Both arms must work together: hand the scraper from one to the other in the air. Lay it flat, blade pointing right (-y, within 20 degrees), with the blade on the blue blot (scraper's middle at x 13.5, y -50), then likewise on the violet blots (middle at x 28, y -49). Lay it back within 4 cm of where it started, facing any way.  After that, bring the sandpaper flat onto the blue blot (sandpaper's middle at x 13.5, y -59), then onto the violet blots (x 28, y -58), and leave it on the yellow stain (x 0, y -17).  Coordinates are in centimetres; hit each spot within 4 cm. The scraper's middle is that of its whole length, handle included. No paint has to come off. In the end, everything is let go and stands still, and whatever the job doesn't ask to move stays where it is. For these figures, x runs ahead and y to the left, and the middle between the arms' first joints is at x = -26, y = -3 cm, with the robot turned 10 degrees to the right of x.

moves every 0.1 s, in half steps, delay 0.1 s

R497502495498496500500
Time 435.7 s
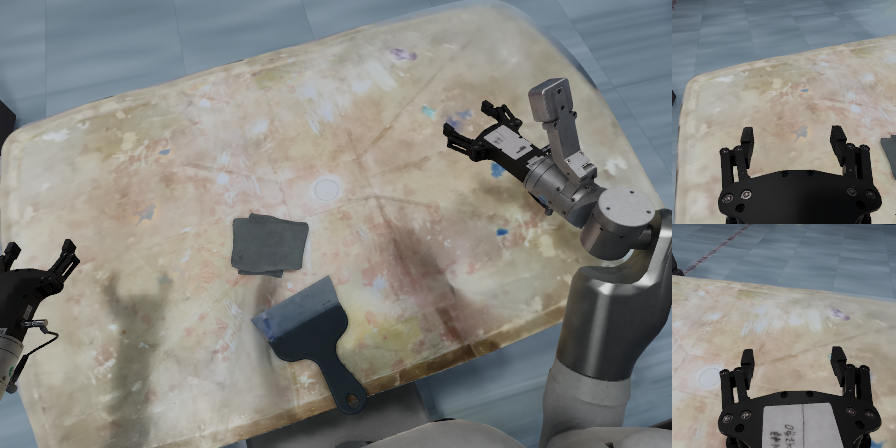C566 R554641359449525582585500553070e583669240 L399645310496529595600500505070e443668194

R494504490499490498500
R487512478495478495500
R480518471493470494500
R481520469492468492500
R482522465492466492500
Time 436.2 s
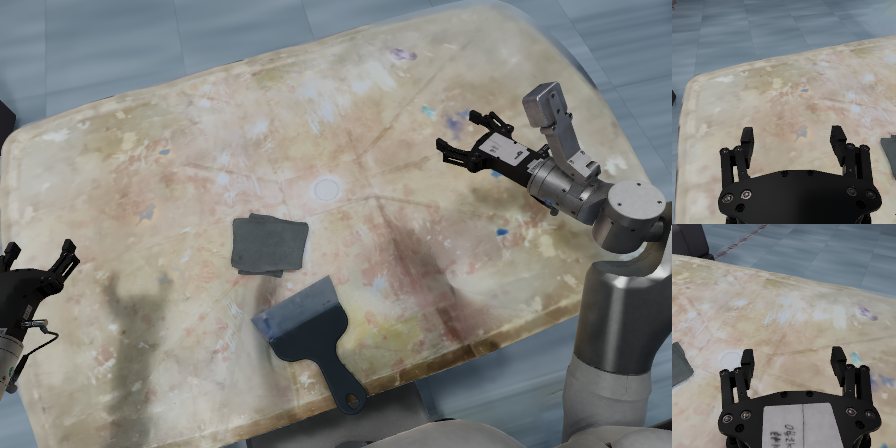C566 R549643354435530570573500568070e591666241 L399645310496529595600500505070e443668194

R480522464494464490500
R478524464494464490500
R478522464494462490500e571454519
R478522464494462490500e575446522
R480528464493464486500
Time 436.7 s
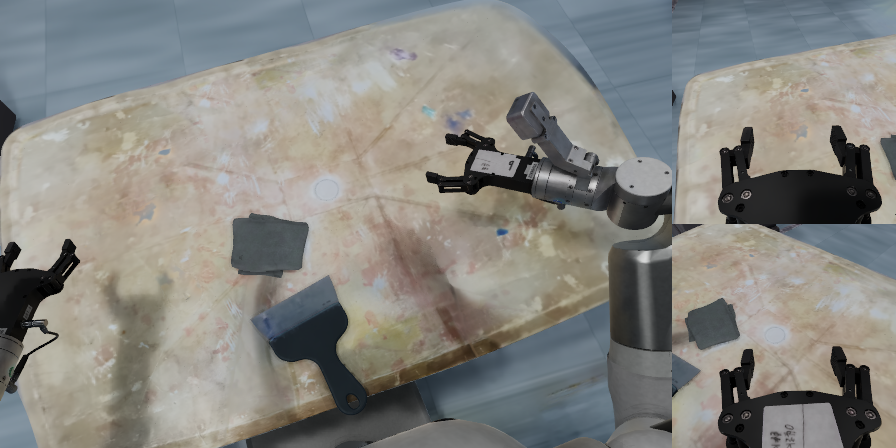C566 R542648343417538540543499590070e607656246 L399645310496529595600500505070e443668194

R478526464495464486500
R476520463497464489500e551444535
R476520463497464489500e550438539
R482526465499462485500
R478522464499462487500
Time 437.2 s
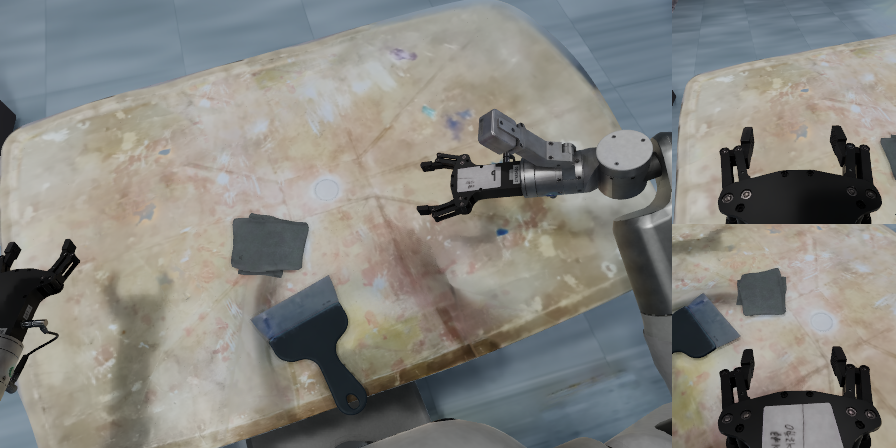C566 R535654332413548508509500600070e619644255 L399645310496529595600500505070e443668194

R477520466499464487500e521448550
R477518466501464488500e518446552
R481522467503464486500
R477520466502462490500
R477518466502462490500e508430562
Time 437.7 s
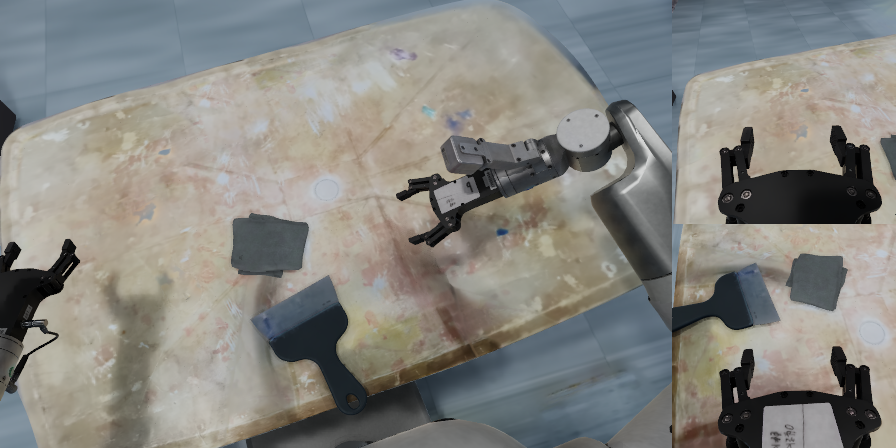C566 R529659323419556482479500598070e621634266 L399645310496529595600500505070e443668194

R481520467505462487500e501426562
R481520469507464487500
R478516470507464489500
R477516468506462491500e475440560
R479516468507462489500
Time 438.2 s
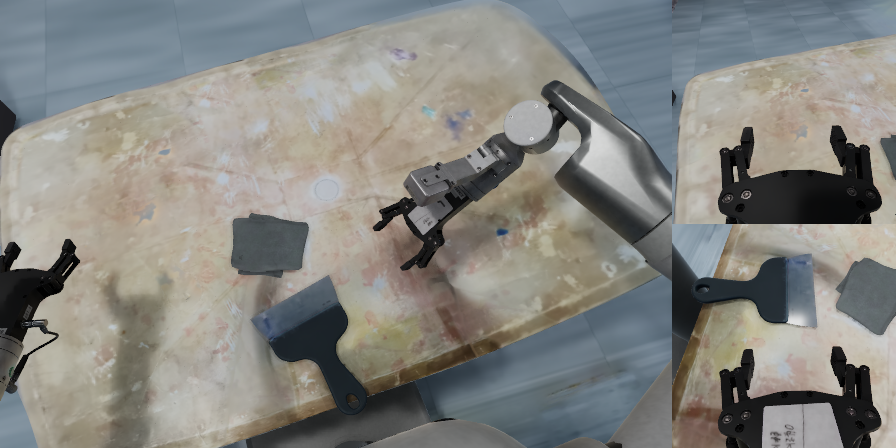C566 R523665312437564457443500582070e618618282 L399645310496529595600500505070e443668194

R478518470509462490500
R477516468508462492500
R477518466508462492500
R477518466510462492500
R477518466510462492500
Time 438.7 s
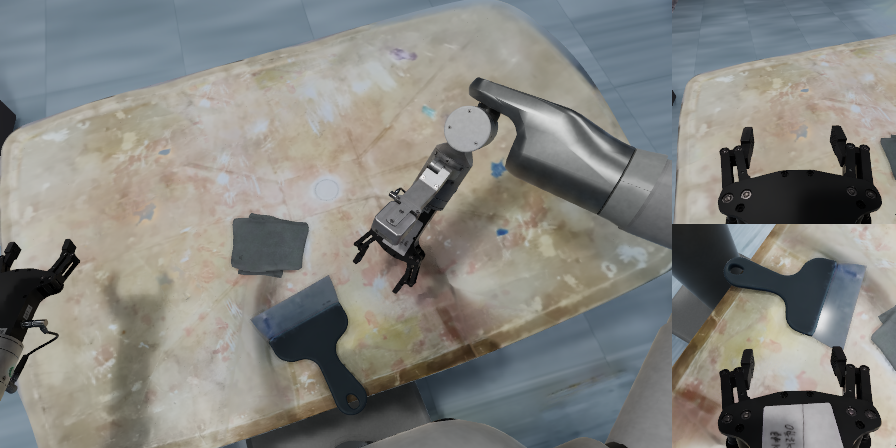C566 R517670303459572444419500559070e608607295 L399645310496529595600500505070e443668194

R477520466510462494500
R477520468510460494500
R477520466510460494500e438474534
R477522466511462497500
R477522466511462497500
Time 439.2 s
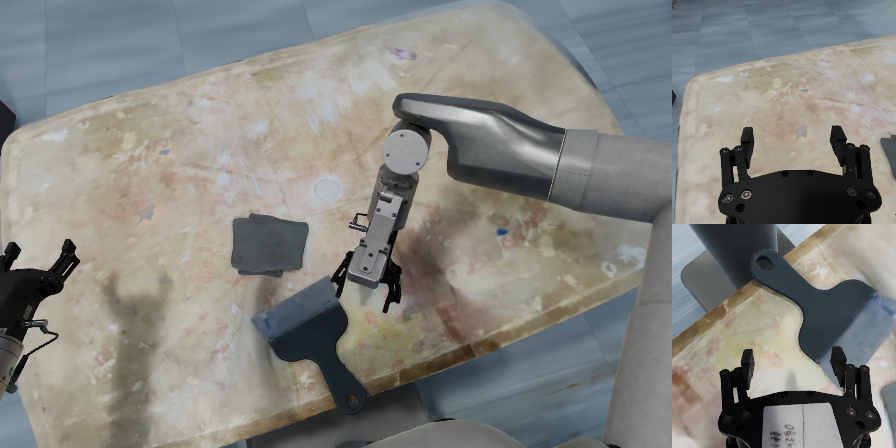C566 R512676294483579440404500527070e593601304 L399645310496529595600500505070e443668194

R476522463511462498500e434478525
R475522465511460498500e431474522
R479522468511462498500
R477522466510462500500
R477524466510462500500
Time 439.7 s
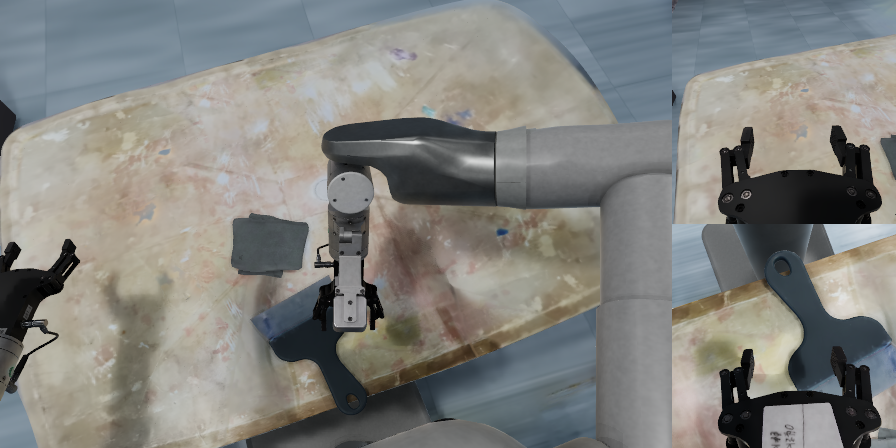C566 R507681286502584445400500496070e578598309 L399645310496529595600500505070e443668194

R476526461510462500500e422474508
R477526466510464502500e423466504
R487522478510466500500
R490516483508476502500
R489514485506482501500
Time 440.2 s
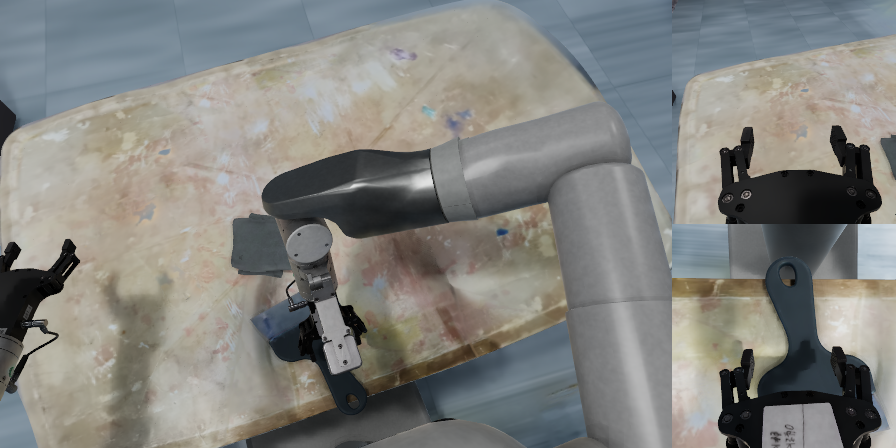C566 R501688278517589457407500464070e561594310 L399645310496529595600500505070e443668194

R493514486504482501500e454470493
R493514486502484500500e453460491
R499510498506488499500
R497510497504490501500
R497506495502492500500
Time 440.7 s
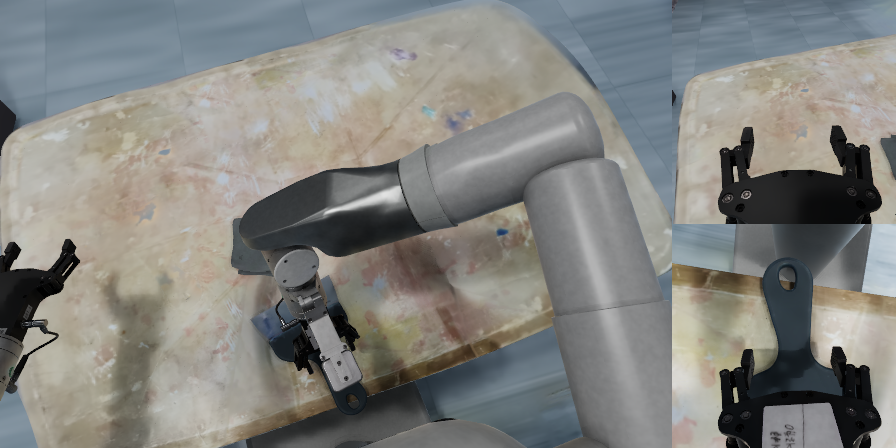C566 R500690276520590461411500454070e553590309 L399645310496529595600500505070e443668194

R497508495502492500500e475480492
R495510495501490502500e471478491
R500506500502492500500
hold
hold
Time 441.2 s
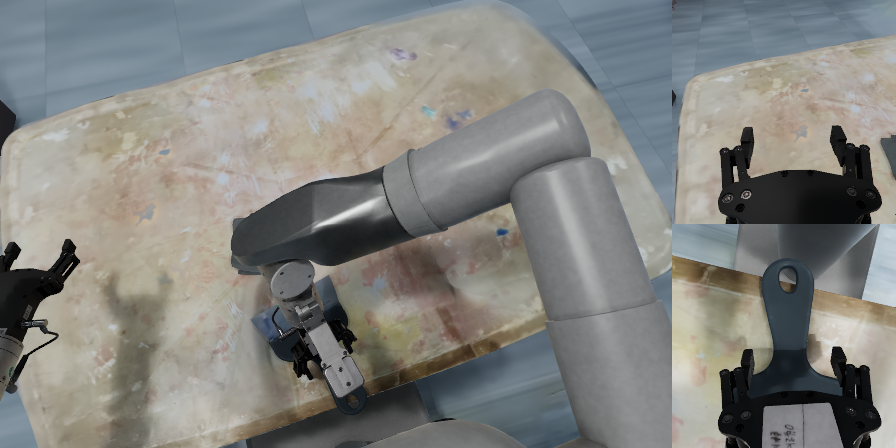C566 R499692274522590464415500448070e549588308 L399645310496529595600500505070e443668194

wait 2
R500506500
R500512500
R503526497
R503538495
R504538493
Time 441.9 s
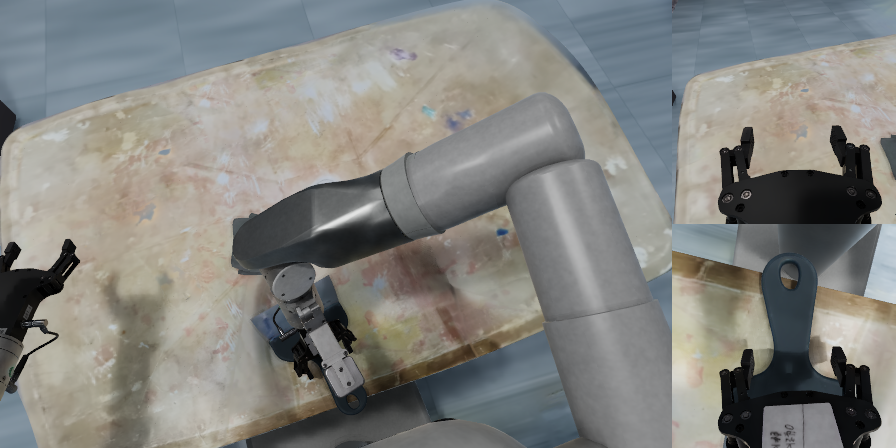C566 R499696275522591464415500448070e548590308 L399645310496529595600500505070e443668194

R504532493
R503520495
R501512496
R500506498500502500460e506514501
R500502498500502500460e508512502
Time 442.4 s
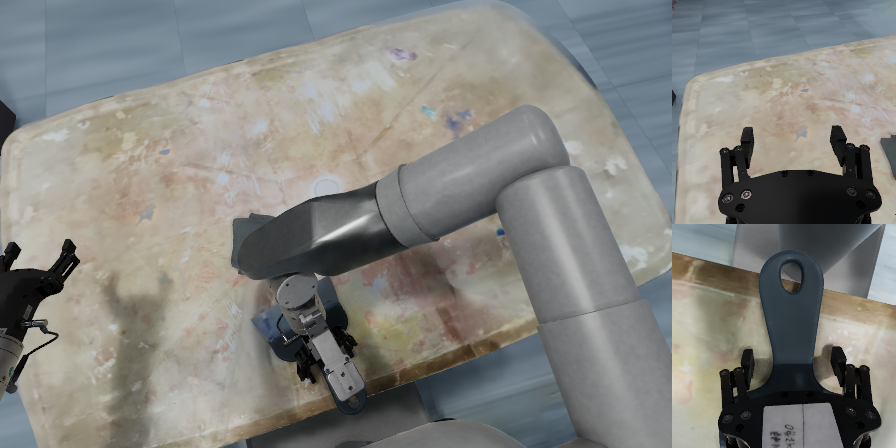C566 R500702274522591464415500448064e547594308 L399645310496529595600500505070e443668194

R500500498500500500460
R500500498500500500460
R500500498500500500460
R500500500500500500460
R500492500
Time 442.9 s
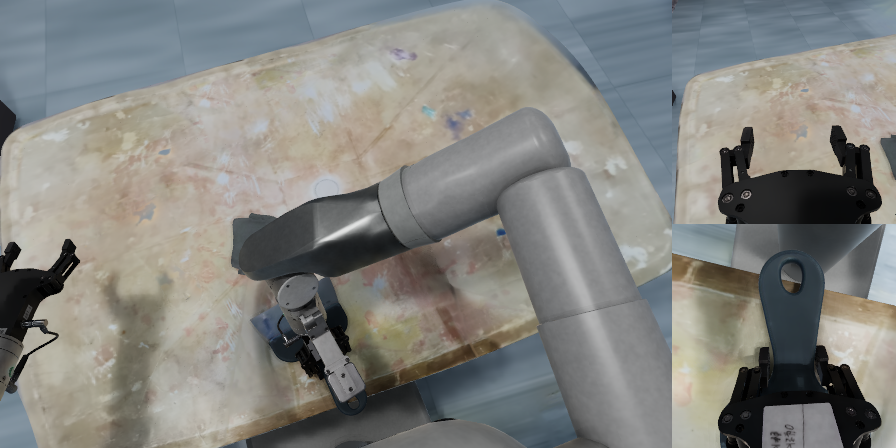C566 R500702274522591464415500448042e549595308 L399645310496529595600500505070e443668194

R500486502500502500490
R504472517500510500490
R509462533500518500490
R512466552502522500490
R516474563502524500490
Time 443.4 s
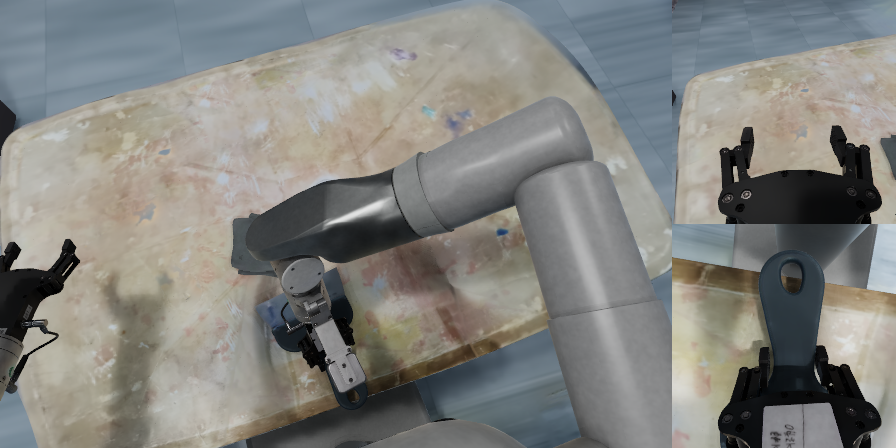C566 R501695279518590461410500457042e554591309 L399645310496529595600500505070e443668194

R520480569502526500490
R522486571502526500490
R522490571500526500490
R522492571500528500490e531488499
R521494573502528500490e529490499
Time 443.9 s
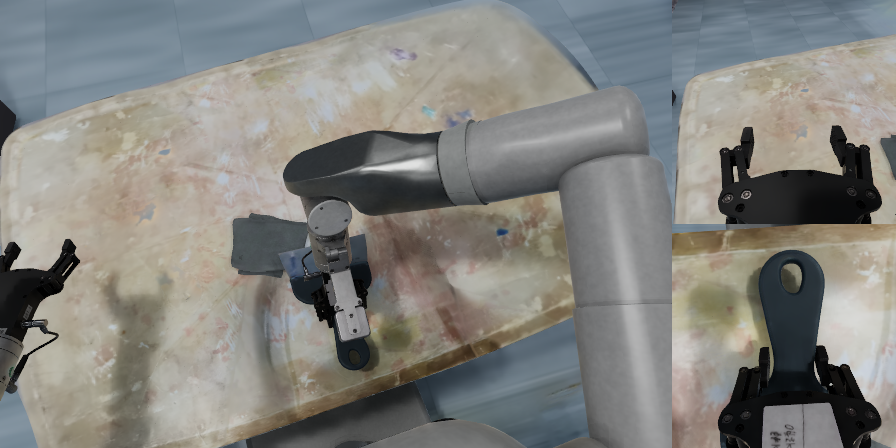C566 R506692294510590458403500477042e564589310 L399645310496529595600500505070e443668194

R521494573502526500490
R522496571500526500490
R522498571500526500490
R522500569500526500490
R522502569500526500490
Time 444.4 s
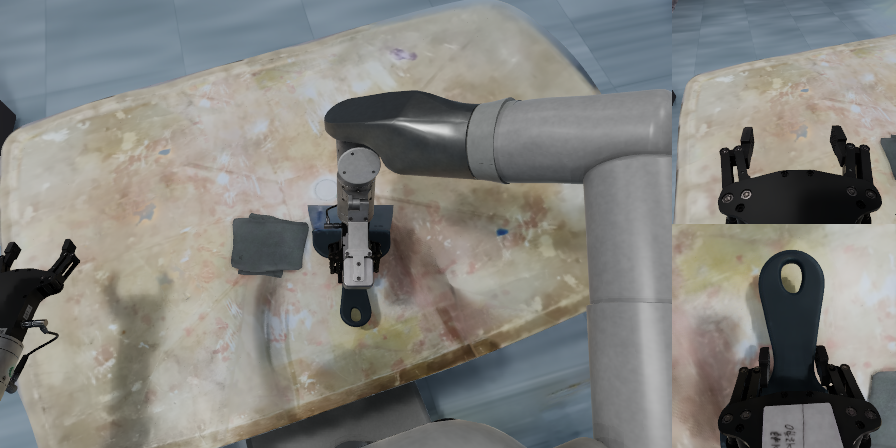C566 R512691314498591458400500503041e570589309 L399645310496529595600500505070e443668194

R524504572500526498490
R524506572500526498490
R522508569500526500490
R523510567500528500490
R523512567500528500490
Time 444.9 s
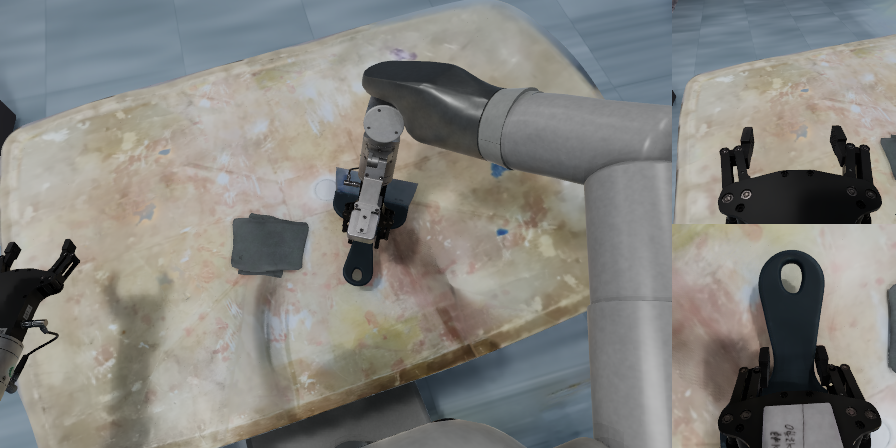C566 R516692330490591459403500524041e572593310 L399645310496529595600500505070e443668194

R523514565500524500490
R515510541502514500490
R507512531502512500490
R507514532500514500490
R510516533500514500490
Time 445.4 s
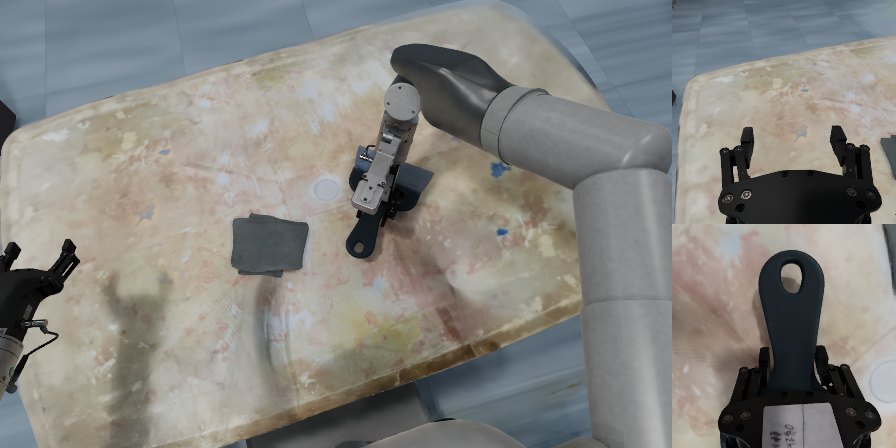C566 R521695343482591462409500542041e571599310 L399645310496529595600500505070e443668194

R507512524500510500490
R504512515500508500490
R500514510
R500514508500504500490
R499512506500504500490
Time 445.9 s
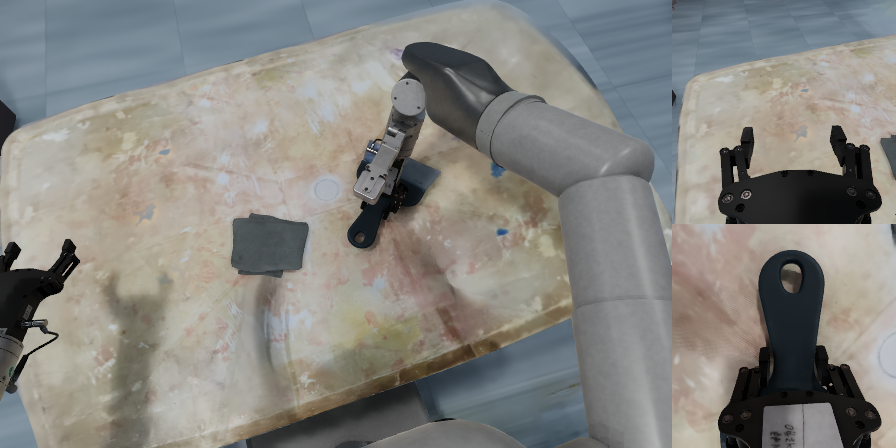C566 R522699347480591463412500548041e569603310 L399645310496529595600500505070e443668194

R501512506500504500490
R499508506
R499508504
R498508501
R498506500500500502529
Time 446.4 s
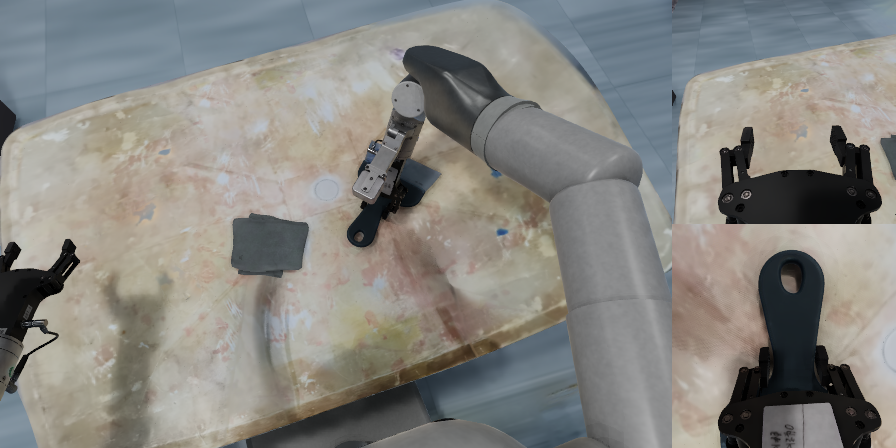C566 R523701348480591464413501550041e568605310 L399645310496529595600500505070e443668194

R498502500500500502529
R498500500500502500525
R498500500500500500507
hold
hold
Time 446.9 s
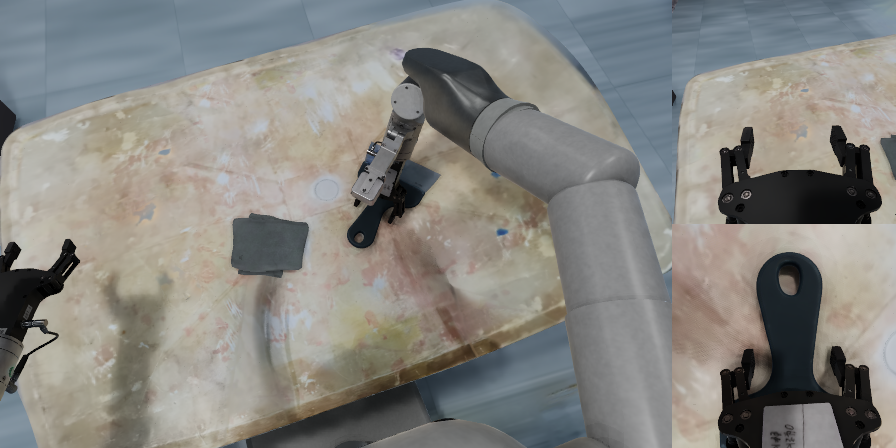C566 R522702348479591464414500550069e568605310 L399645310496529595600500505070e443668194

hold
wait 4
R500494500502500499500
R500488498505500497500
R496476491514502491500
R492470482524502487500
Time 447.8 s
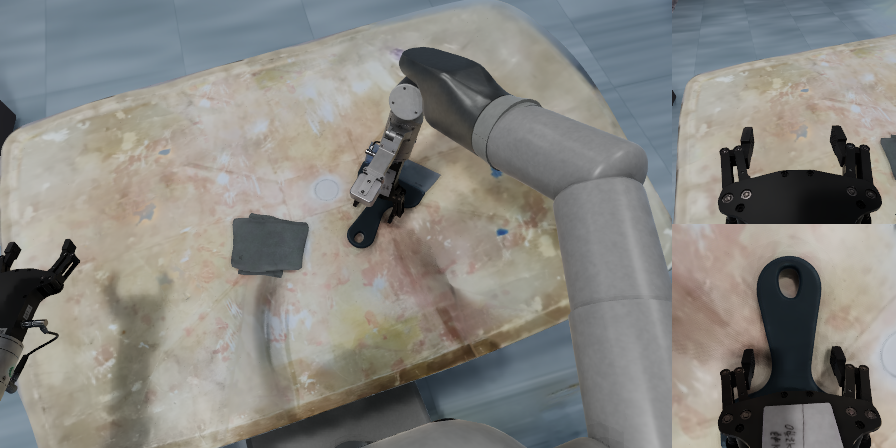C566 R522701347481592467414501550069e570602310 L399645310496529595600500505070e443668194

R481472467528498484500
R479484458533498481500e533450491
R476500453533496481500e524476493
R470508454528498486500
R480506471516498492500
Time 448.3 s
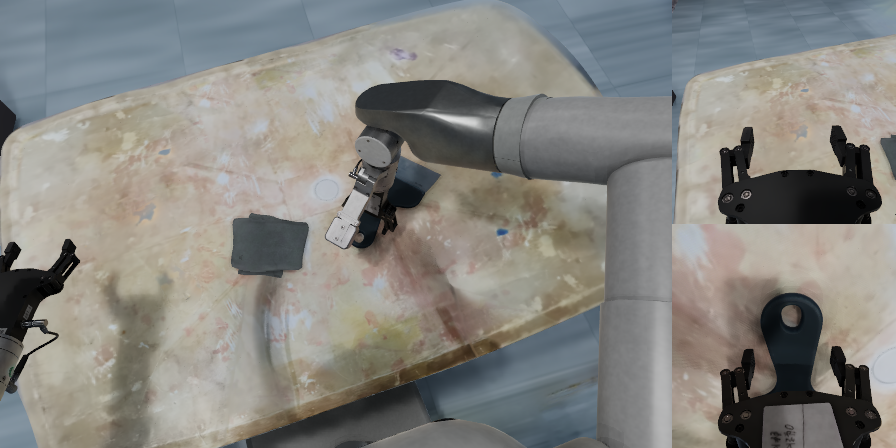C566 R518698340497600495414501551069e576589309 L399645310496529595600500505070e443668194

R490512481514496493500
R496522491519500490500e493518502
R495518486510498492500e499524504
R493512488
R498508500
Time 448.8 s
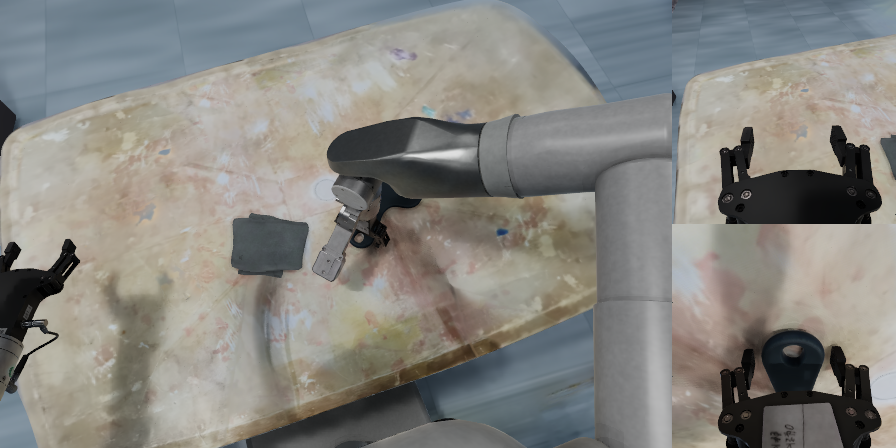C566 R515702335504600506413501550069e574590309 L399645310496529595600500505070e443668194

R501506502502500500460
R500502502502500500460
R500500500502502500460
R501500502502502500460
R500500502500500500460
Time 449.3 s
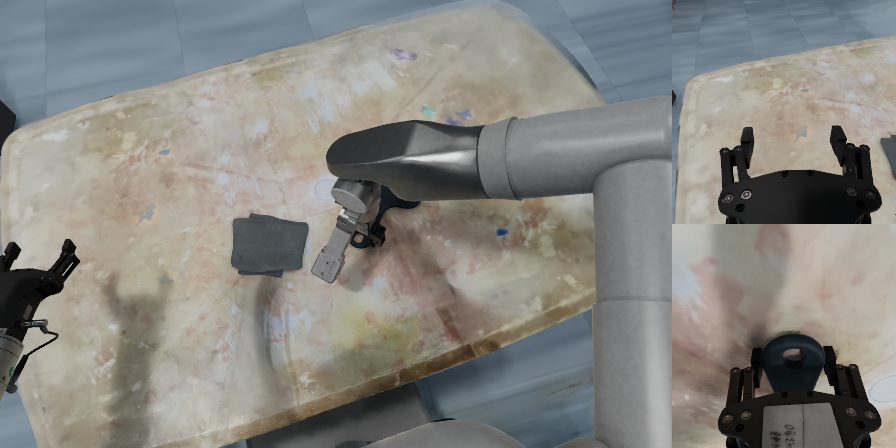C566 R515702335504600507414500550054e574591309 L399645310496529595600500505070e443668194

R501500502500500500460
R501496502
R500492500
R500486502
R500484502
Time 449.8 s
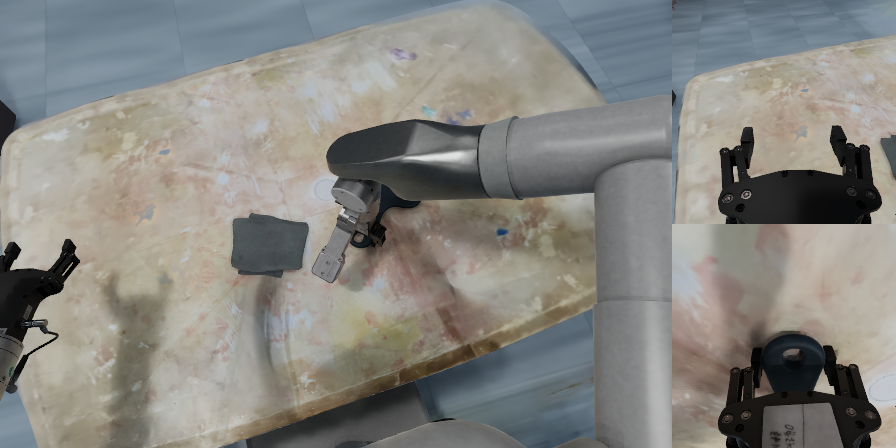C566 R515702335504600507413500550054e574591309 L399645310496529595600500505070e443668194

R500494502e510510500
R498506501e508518502
R499512498
R500508500
R500506502
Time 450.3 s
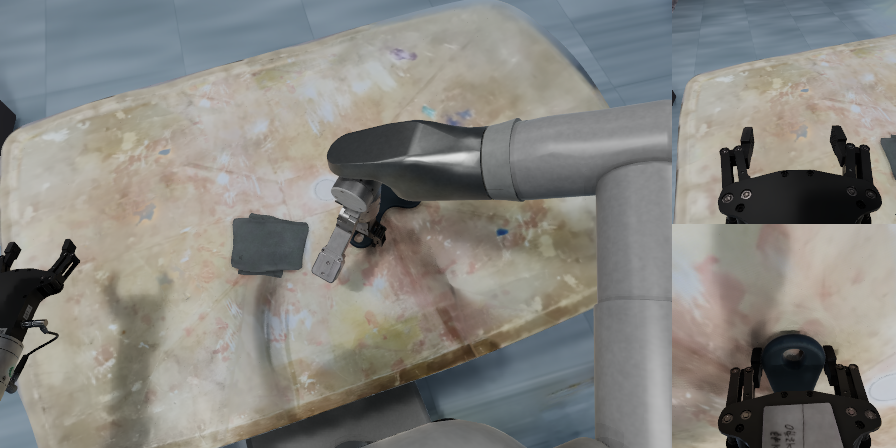C566 R515702335504600507413500550054e576592309 L399645310496529595600500505070e443668194

R499502504502500500516
R500500502502500500516
R498500500500500500513
hold
hold
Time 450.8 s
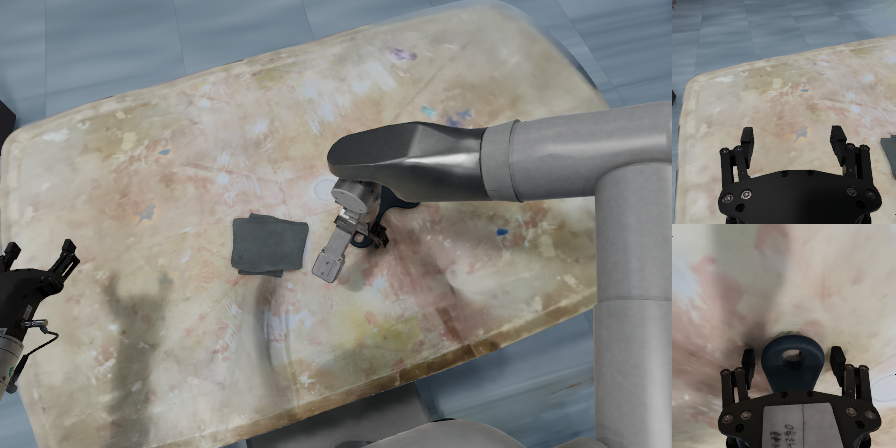C566 R515702336504600508414500550069e575593309 L399645310496529595600500505070e443668194

hold
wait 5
R500500500500500500460
R500500500500500500460
R500500500500500500460
R500500500500500500460
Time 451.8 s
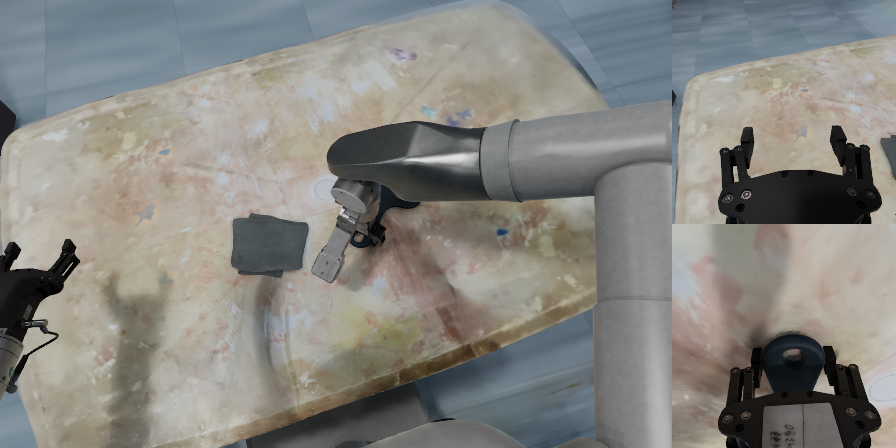C566 R515702335504600507414500550054e575593309 L399645310496529595600500505070e443668194

R500500500500500500460
R500500500500500500460
R500496500
R500490500
R500486502
R499484504
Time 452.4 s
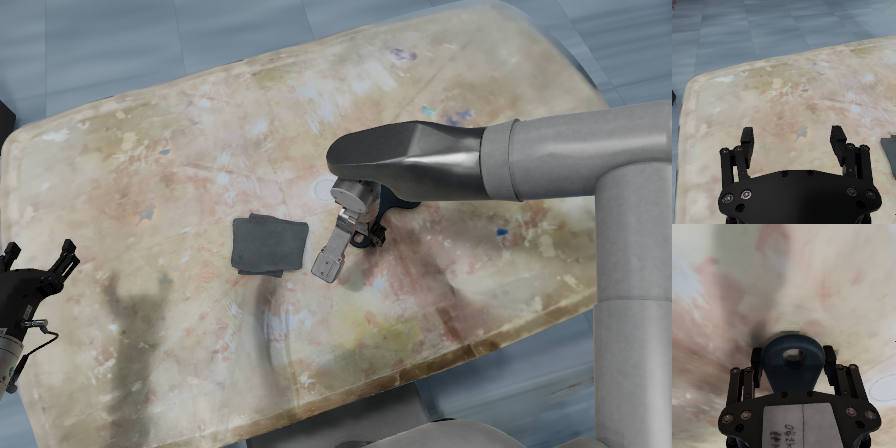C566 R515702335505600507413500550054e575593309 L399645310496529595600500505070e443668194

R501496502
R501506502
R501508502
R501508502
R500508502
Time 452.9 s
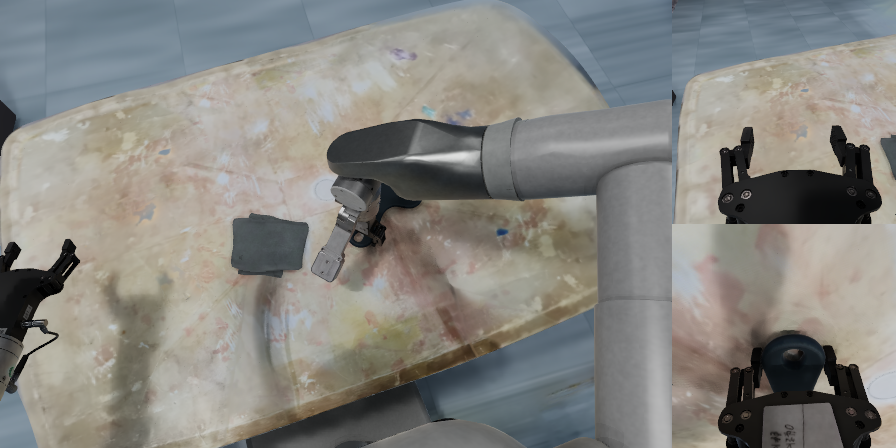C566 R515702335504600507414500550054e576592309 L399645310496529595600500505070e443668194

R500504502502500500516
R501502502502500500516
R501500502500500500513
hold
hold
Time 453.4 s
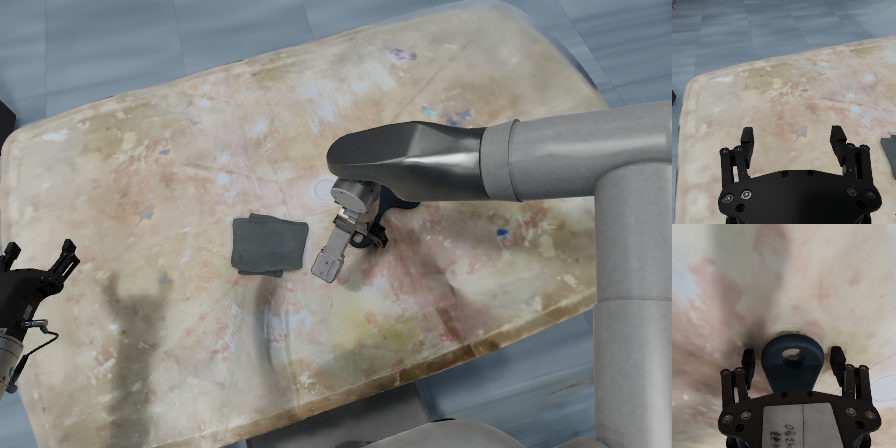C566 R515702336504600507413500550069e575593309 L399645310496529595600500505070e443668194

hold
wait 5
R500500500500500500460
R500500500500500500460
R500500500500500500460
R500500500500500500460
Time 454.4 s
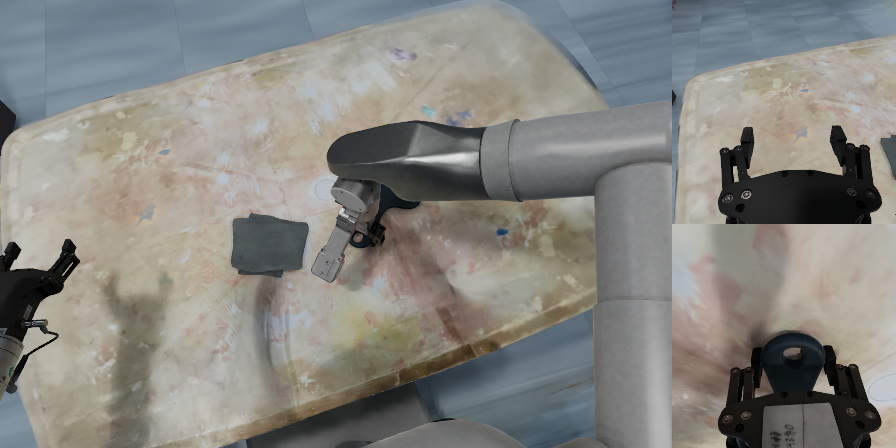C566 R515702336504600507413500550054e575593309 L399645310496529595600500505070e443668194

R500500500500500500460
R500500500500500500460
R500496500
R500490500
R500486500
R500486502
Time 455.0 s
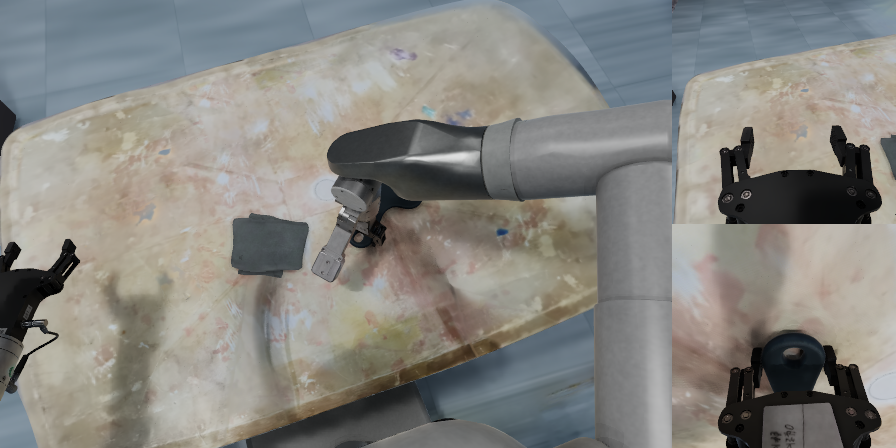C566 R515701335504600507414500550054e576592309 L399645310496529595600500505070e443668194

R498496501
R496506501
R498508501
R498508501
R498508501
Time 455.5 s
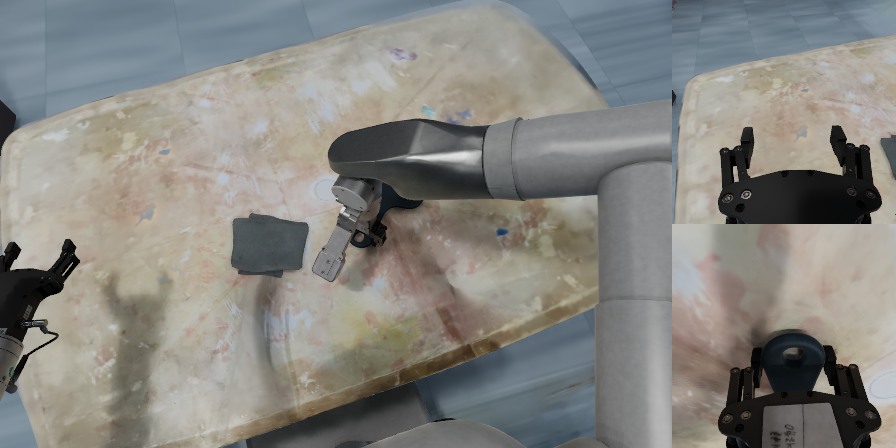C566 R515702336504600507414500551054e576592309 L399645310496529595600500505070e443668194

R496504499502500500516
R498502501502500500516
R498500501500498500513
hold
hold
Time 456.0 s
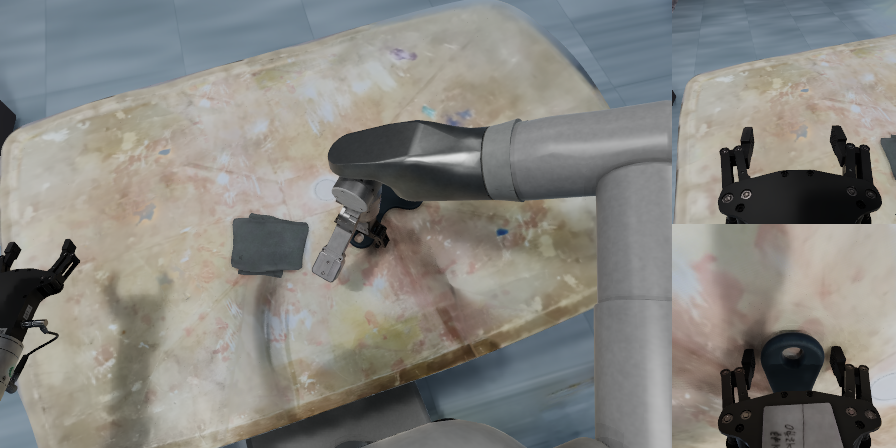C566 R515702336504600507414500550069e576593309 L399645310496529595600500505070e443668194

hold
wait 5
R500500500500500500460
R500500500500500500460
R500500500500500500460
R498500500500500500460
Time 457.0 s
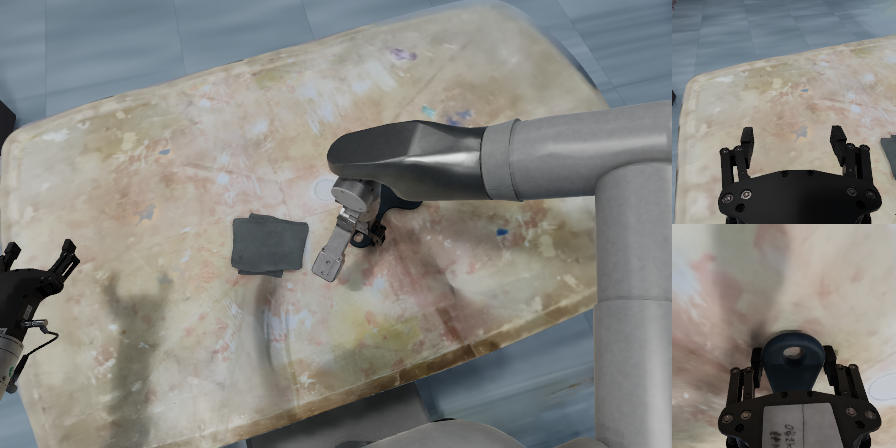C566 R515702336504600507413500550054e575593309 L399645310496529595600500505070e443668194

R498500500500500500460
R500500500500500500460
R500496500
R500490500
R500486500
R500484502
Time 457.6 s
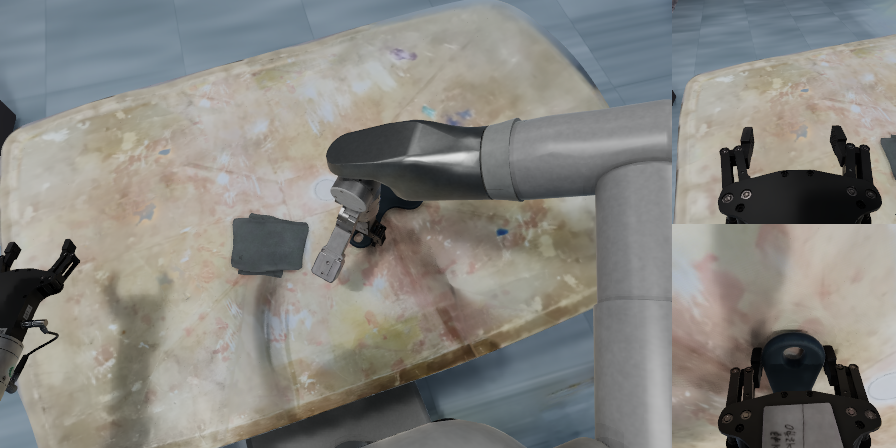C566 R515701335505600507413500550054e575592309 L399645310496529595600500505070e443668194

R498496501
R498506500
R500508500
R500508502
R498508501
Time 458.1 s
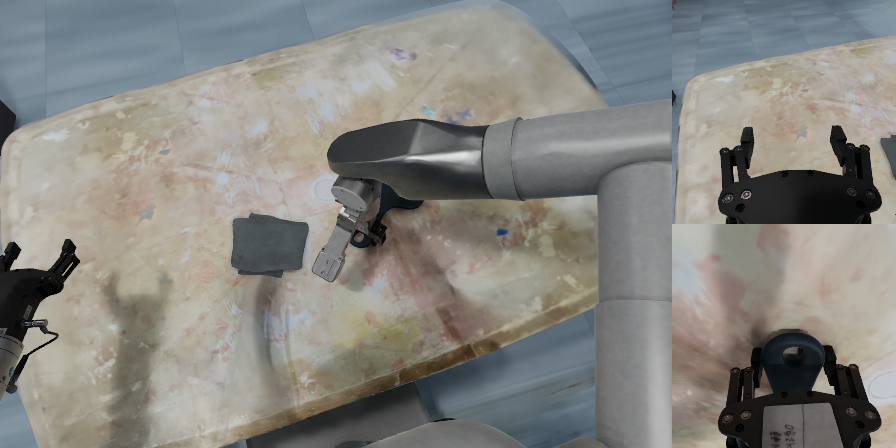C566 R515701335504600507413500550054e576592309 L399645310496529595600500505070e443668194

R498504500500500500516
R498502500502500500516
R500500502502500500513
hold
hold
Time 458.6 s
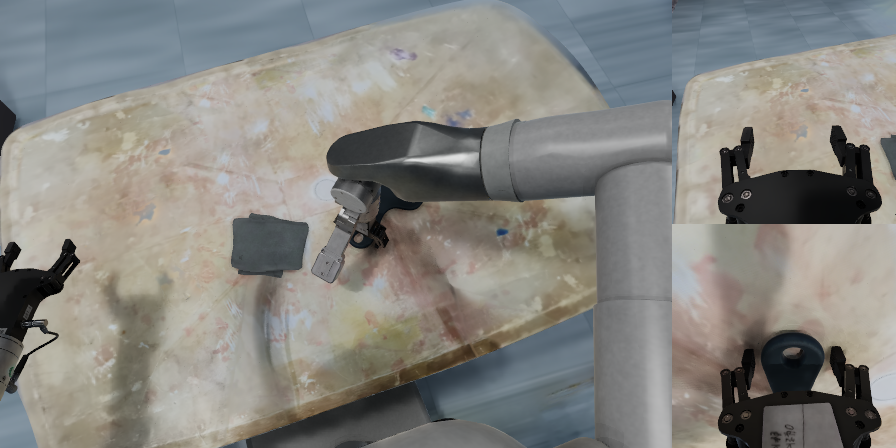C566 R515702335504600508413500550069e575593309 L399645310496529595600500505070e443668194

hold
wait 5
R500500500500500500460
R500500500500500500460
R500500500500500500460
R500500500500500500460
